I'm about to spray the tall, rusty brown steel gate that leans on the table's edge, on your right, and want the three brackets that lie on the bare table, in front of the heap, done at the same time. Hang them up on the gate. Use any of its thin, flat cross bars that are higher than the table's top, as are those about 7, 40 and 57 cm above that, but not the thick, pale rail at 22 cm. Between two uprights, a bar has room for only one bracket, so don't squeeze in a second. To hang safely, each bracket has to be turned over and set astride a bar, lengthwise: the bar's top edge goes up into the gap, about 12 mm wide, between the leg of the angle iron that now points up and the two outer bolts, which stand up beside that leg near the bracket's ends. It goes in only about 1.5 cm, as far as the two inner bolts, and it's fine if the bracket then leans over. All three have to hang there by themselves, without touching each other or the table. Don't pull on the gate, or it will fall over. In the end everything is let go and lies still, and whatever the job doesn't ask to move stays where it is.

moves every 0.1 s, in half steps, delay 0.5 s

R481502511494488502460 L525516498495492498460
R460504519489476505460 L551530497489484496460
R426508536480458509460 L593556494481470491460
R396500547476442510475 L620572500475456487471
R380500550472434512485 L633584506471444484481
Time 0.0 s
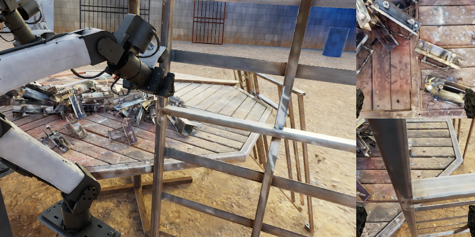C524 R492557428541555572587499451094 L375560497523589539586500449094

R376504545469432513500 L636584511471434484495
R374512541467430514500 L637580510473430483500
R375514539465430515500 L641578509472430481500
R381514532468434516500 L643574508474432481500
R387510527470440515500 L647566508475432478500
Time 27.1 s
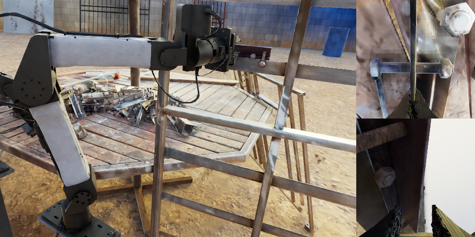C524 R543523429567498575496400500030 L389626467530591528567459562003

R363554481482488558500 L555330500537524480498
R354582520476486576500 L568356490551536476498
R353602544471488589500 L568400481559542479498
R352616546467492595500 L571416487563542479498
R352624536461498597500 L582416499570540470498
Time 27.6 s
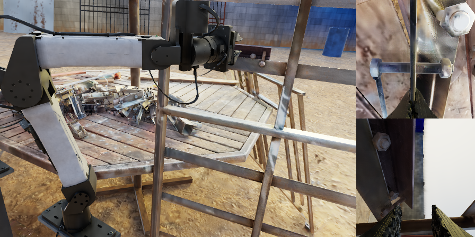C524 R534520417569501572500400502030 L390612467530591529569458559003

R352620527459504596500 L593414508573540462498
R354616524458506594500 L602406508574542455498
R359616526456508595500 L610392507576544450498
R363616526455512593500 L616380502577546445498
R364608528455512592500 L618368497577548441498
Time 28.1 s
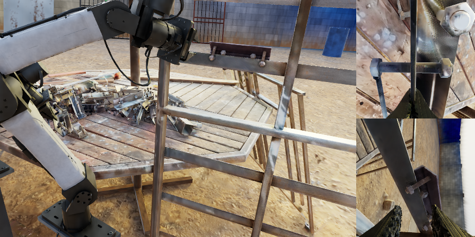C524 R508528426554534577537408515030 L400601461545580540579444523003

R366596532456512589500 L615362494572546440498
R365586536457512586500 L610360492568544440498
R372576536461510580500 L598362486560542442497
R372568536463508577500 L588362482551540441498
R386552529470506567500 L573364482541534443498
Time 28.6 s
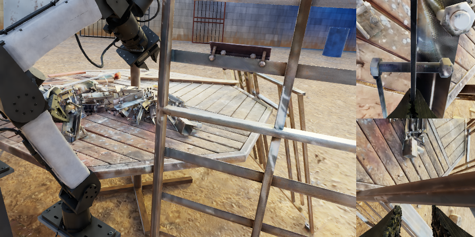C524 R479544437520570568575444535030 L413600460566559547574438475003

R398546527473502559500 L561368485533526444498
R420538517477500547500 L545376489523518448498
R435534511479498537500 L535384489515512454498
R454528505483496527500 L526392491510510457498
R467524499486496519500 L525398492508508457498
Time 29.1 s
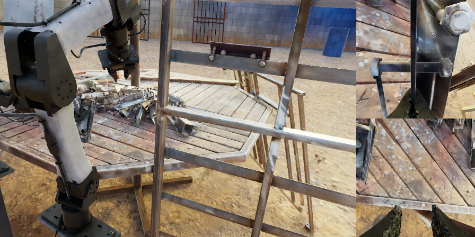C524 R456557447487584552592490539030 L426596458581540542558444441003

R475520498488494514500 L523398492508508457498
R477520497490494511500 L524398494506506458498
R479520496491494508500 L522404495507506460498
R479520496491494508500 L518410497506504463498
R483518496491494508500 L514418498505502467498
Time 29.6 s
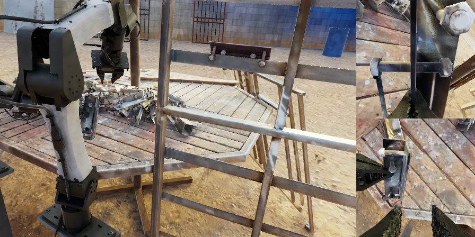C524 R448560450473584548593509536030 L429593458585534540553446434003

R488512498493496505500 L512430502505500472498
R494508496494498502500 L509444501504500479498
R495504493 L507460501502500484498
R497502493 L505472502501500491498
R499502494 L504480500499500494498
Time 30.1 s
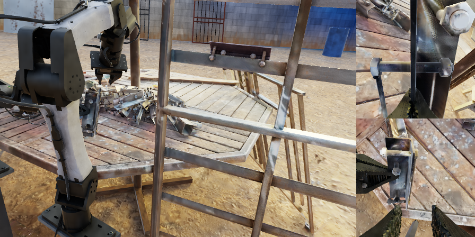C524 R446562451470584546592512538030 L430588457589526538546443432003

R500502496 L502490499
hold
L500506500
L500506500
L500506500
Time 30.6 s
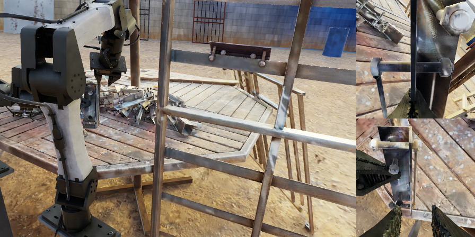C524 R445562451469584544591514538030 L432581457591517539541440431003

L500506500
L500506500
L500506500
L500506500
L500506500
L500506500
L500506500
L500506500
R492518506501498502500 L500506500
R481538512500496504500 L500506500
R476554519501496506500 L500506500
R475548528507498506500 L500506500
R483522531512500503500 L500506500
R485510535516502502500 L500506500
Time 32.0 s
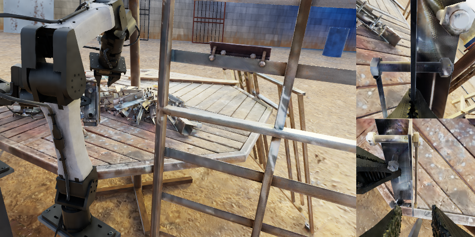C524 R444565450468585541591516538030 L432580457591516539540439431003

R486506534518502501500 L500506500
R487512530513502501500 L500504500
R493506525513502501500 L500504500
R497500523513502499500 L500504500
R499502522513502499500 L500504500
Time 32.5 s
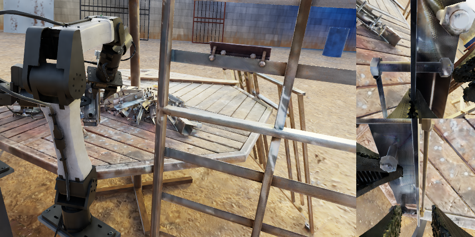C524 R441575452465586537590519539030 L432580457591516539540439431003

R495504519511502500500 L500504500
R495508519510502498500 L500504500
R496506521510502498500
R498506520510502498500
R503502518510502498500
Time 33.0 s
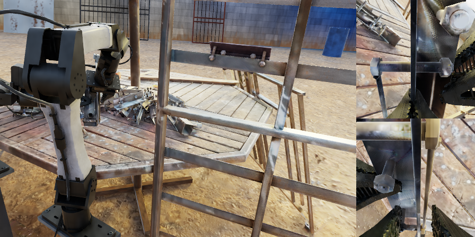C524 R438578454464585538590520540030 L432580457591516539540439431003

R505500515507502497500
R506498513507502497500
R506496513507502497500
R506496513507502497500
R505496511507502497500
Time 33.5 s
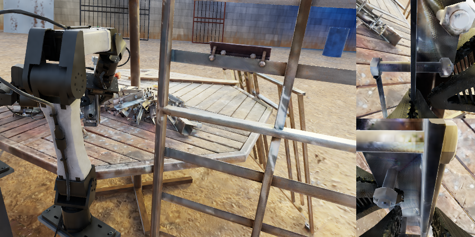C524 R437581456464585539590520540030 L432581457591517539540439431003

R504498509506502498500
R502498506
hold
hold
hold
hold
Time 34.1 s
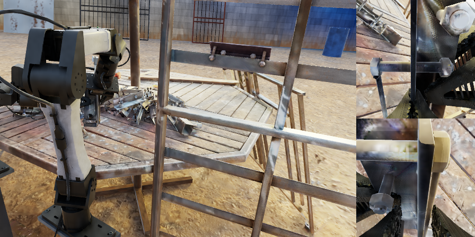C524 R437581457465584541590518540030 L432581457591517539541439432003

hold
hold
hold
hold
hold
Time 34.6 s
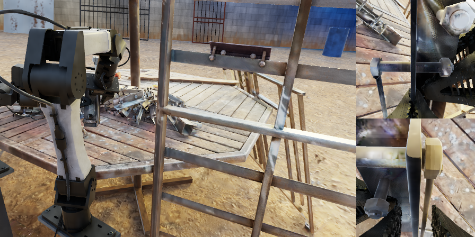C524 R437581458465584542590518539030 L432581457591517539541439432003

R501498497502500499470
R501498497502500499470
R497498497501498502489
R492496497500496504491
R493496499500496504491
R493496499500496504491
R495496498 L498500501502500499524
R493496499 L498500501502500499524
R495496498 L498506501501500502517
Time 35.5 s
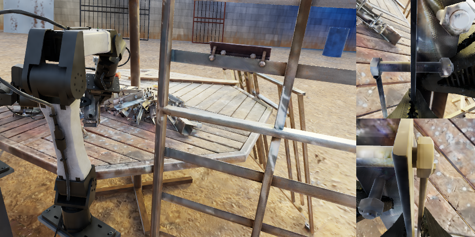C524 R438581458467584543591516538010 L432581457591517538540439431003

R498494505 L494526501499500509500
R498494505 L496528500498500510500
R500496504 L494526501498498510500
R500496504 L467522490498498510500
R502496506 L441518480499498509500
R529500487507502486491 L411530491484488518500
R557504471510504472491 L397552509468478527500
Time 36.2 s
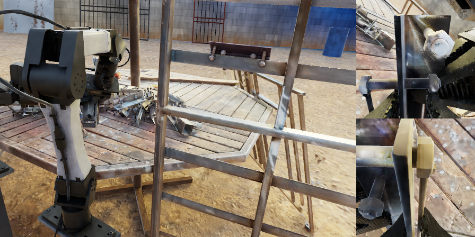C524 R437581457465584541590518539010 L432577457592512538537438431026

R598506440515504450491 L416588536448470542500
R633502421523506433491 L433610557438464553500
R655500409529504422491 L443616570431460556500
R661502409529502416491 L446618562426464551500
R662502417527500412491 L446612552424468546500
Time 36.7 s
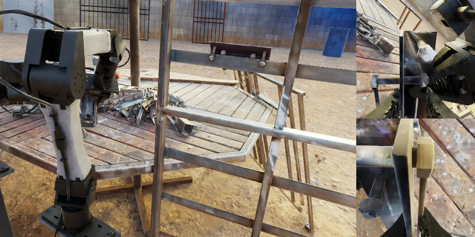C524 R439582454467585541590515541010 L419571456590510542537432436026

R664498427528498407491 L447602545424470541500
R669494432529496405491 L448592540423470538500
R670488435528496403491 L448588536424470535500
R672480443529492400491 L447586534423470533500
R670472455528486399491 L445586530423470533500
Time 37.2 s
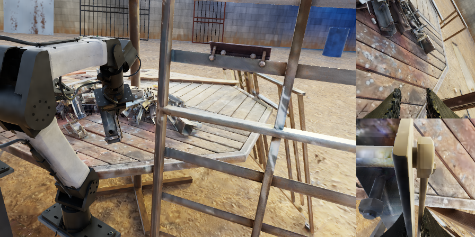C524 R462584435498585553590478537010 L409582473571543556564427474026

R674464464529482396491 L449576522426472530500
R677454471529480390491 L450570515429472528500
R685444483529480385491 L455564502437476525500
R687434489527482381491 L457558492442480523500
R684424503526486384491 L465548480451486519500
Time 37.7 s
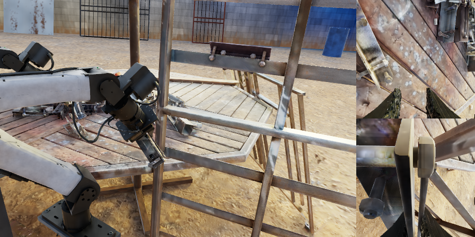C524 R492591415538570561574438526010 L400593488546575547577439521026

R687420509524490385491 L469542474457490516500
R672424524520496400491 L477536466465494515500
R652428539517500414491 L482532462471498513500
R623426543515502428491 L483528461474500511500
R596406541512504438491 L486526462478500510500
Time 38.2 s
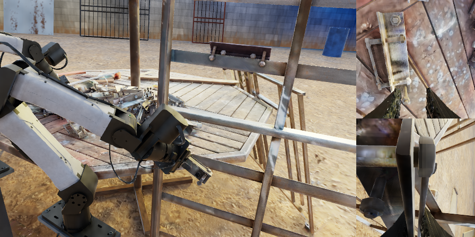C524 R521597410557540572541411517010 L394600499531590530575458550026

R565384529512506442491 L487526464478500510500
R548386510511510450491 L487526464478500510500
R536412498509512461491 L488524468480500509500
R531432495507512471491 L489516474485500506500
R531438495509512475491 L492508482491500504500
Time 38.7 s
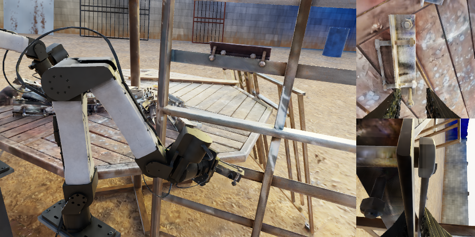C524 R539601416560524576521403515010 L393601498528592526575462553026

R529438496507512475491 L494504487494500502500
R527442497507510475491 L497502493
R523450497506508478491
R514460496505506481491
R508474499503504486491
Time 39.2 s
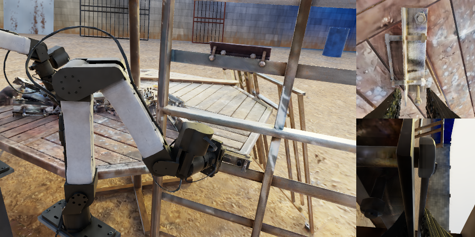C524 R541596417562518577513402513010 L392604495526595519576468556026

R504484498501502491491
R500492500
hold
hold
hold
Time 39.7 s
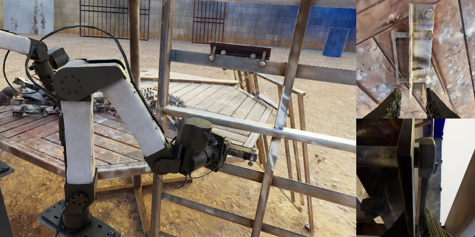C524 R545589416567510574505401510010 L392604494525595518576469557026

hold
R504510509 L504514500
R509520520497498499491 L507528501
R515532530497496499491 L509548501
R520540535 L514564503
R518536527 L518564507
R513530516499500494491 L519558514
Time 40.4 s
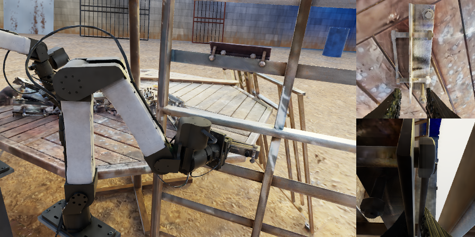C524 R545588416567509574503400509010 L392604494525595518576469557026

R509516507501500493491 L516542517
R507506501501500491491 L513534516
R504496500501500493491 L511524510
R503492501499500494491 L508520508
R503494501 L504518505
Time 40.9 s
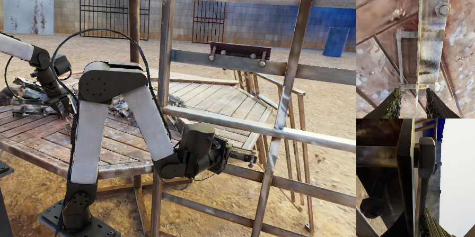C524 R547598423564512576506401511010 L393612493524596515576471558026

L503518501
L503518501
L502518499
L500516500
L499508503
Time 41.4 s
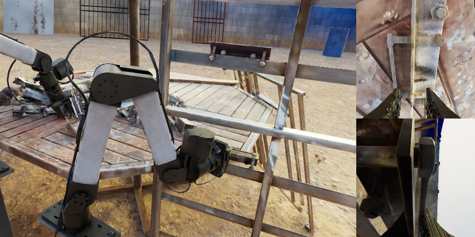C524 R548599423565510575503401510010 L394614495526595517576469558026

L500502504
hold
hold
hold
hold
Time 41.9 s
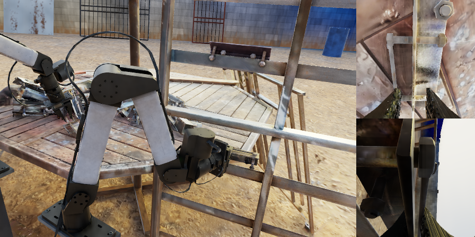C524 R548599423565510575503401510010 L395617495526595517576469557026

R500506500502502499491 L503512503
R500510500503504501491 L507522506
R499516498 L509530507
R498520496 L508530508
R498518494 L507518506
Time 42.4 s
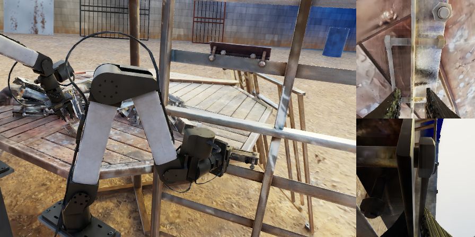C524 R548598423565509576502401511010 L395617495525595518576469557026

R495522493 L508512508
R495522493 L507512506
R492524492 L507516506
R492526491 L503518503500500500493
R491532489501502508491 L504516505500500500493
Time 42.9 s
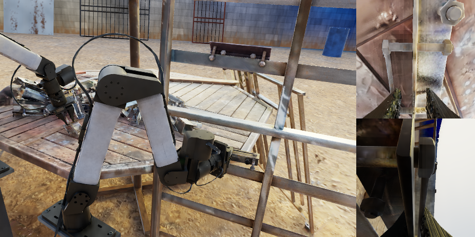C524 R549601424565509575501401511010 L396622496524596516576471557026

R488538488499502509491 L504514505
R488536488500502511491 L503510503
R488536488499502513491 L503506501
R488534488499502513491
R488534488500502515491
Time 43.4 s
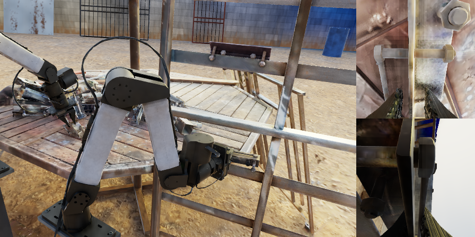C524 R549601424566506575497401510010 L397624497525595517576470557019

R488534488500502515491
R488534488500502515491
R489534490500502515491 L499502498
R490532491500500515491
R493532494498500516491
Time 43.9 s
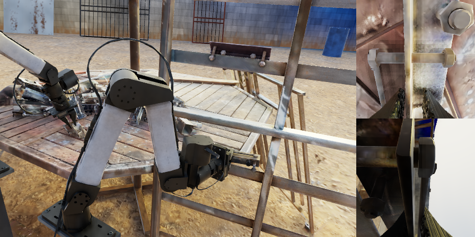C524 R549602424566504575495401510010 L397625497525595517576469557019

R497522497498500512491
R499512498499500507491
R499512498498500505491
R499512498
R499512498
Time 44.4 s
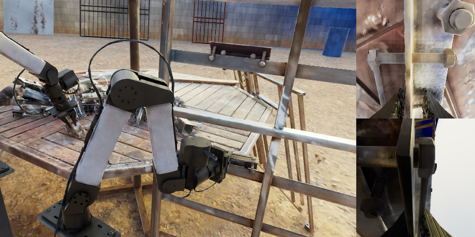C524 R548604423566506575499400509010 L397626497525595517576470557019

R499512498
R497512499
R499510498
R499510498
R499510498
R499510498
R497510499
R497510499498500505521 L499500498500500500480
R499510498498500505521 L499500498500500500480
R498506501499500503517 L500500500500500500495
R498490505
R498488505
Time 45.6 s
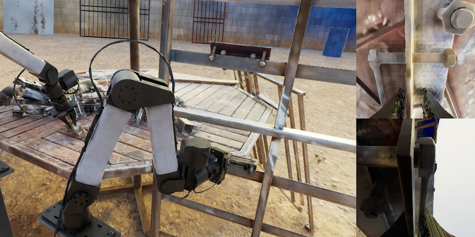C524 R548604423566506575500400509010 L397626497525595517576470557019

R498488505
R487490480 L500472500
R479490450 L500444500
R445482428499498507500 L505396496505502496497
R418466422495498513500 L512346497510504493497
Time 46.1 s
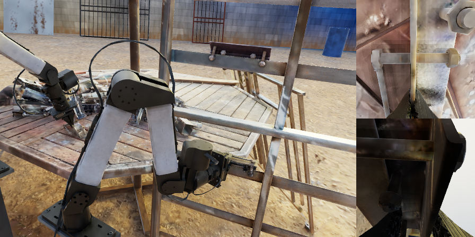C524 R548607422566510574504401511030 L397626497525595517576470557003

R389440465490494528500 L535326485533516481497
R371440508485492546500 L551326471549526472498
R357464533482492569500 L555362450556534469497
R346502538478496590500 L553400442556538469498
R345516534471502604500 L555426450561538469498
R333496533467506606500 L566422465569540464497
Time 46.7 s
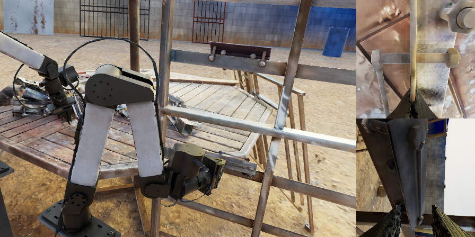C524 R535597409568515572508401513030 L399611494526594520579467552003

R323478533466508604500 L580404479577540456497
R317478529465510605500 L589386483583538449498
R326486525462516604500 L593376484583538445498
R344496517458520599500 L592370482583538440497
R361490521456524591500 L592362480582536438497
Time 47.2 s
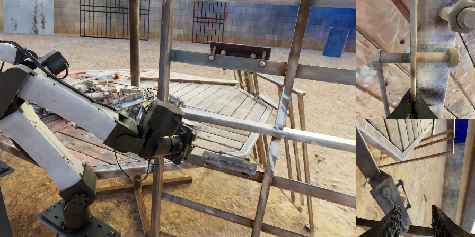C524 R514587418554538575533408522030 L405604478540586531584452524003

R373480529458524584500 L593354477581536436498
R379468537462524578500 L590346476578534434498
R382458544464524574500 L585338479575532431498
R389454546468522568500 L573338484567526432497
R394454548471520565500 L566336487558522433498
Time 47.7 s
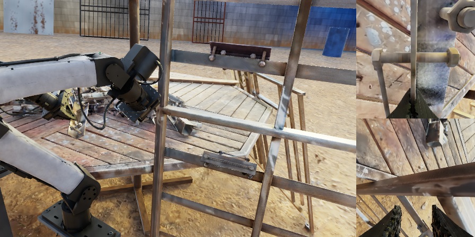C524 R480576432519571568572443540030 L415603466563567540577439480003

R406462539474516557500 L556342493547516436498
R416464532478512551500 L548354499538512442497
R434472520483510540500 L537366504530506448498
R449478513487508532500 L530374504523504453497
R465484504492506521500 L526378504520502455498
